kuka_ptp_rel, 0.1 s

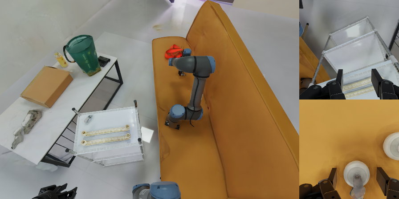R joints -160 -115 -106 -49 90 -53, 68 -973 20, 0 0 -100, -32 -95 0, 62. L joints -65 -75 -76 -127 72 -69, 360 314 505, 3 -34 -94, 100 7 0, 45. Camera 36 181 1231, 18 -49 -85, -94 -34 0

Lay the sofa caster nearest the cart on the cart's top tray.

R: PTP_REL {A1 0.01, A2 0.08, A3 0.01, A4 -0.08, A5 0.00, A6 0.00}
R: GRIP(21.7)
L: GRIP(44.3)
